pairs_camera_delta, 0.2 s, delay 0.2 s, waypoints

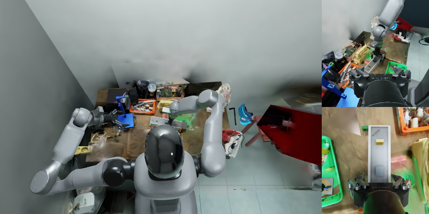R 63 143 1615, -15 46 87, 19 -86 48, 92. L -216 77 1242, 71 5 70, 40 79 -46, 92. Camera 1502, -2 -49 -87

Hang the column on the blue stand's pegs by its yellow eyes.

R: position x=+0 y=-3 z=-1 rotation rx=+0.0 ry=+0.0 rz=+0.4 grip=-51 | L: position x=+0 y=+0 z=-1 rotation rx=+0.1 ry=+0.0 rz=-0.1 grip=+1
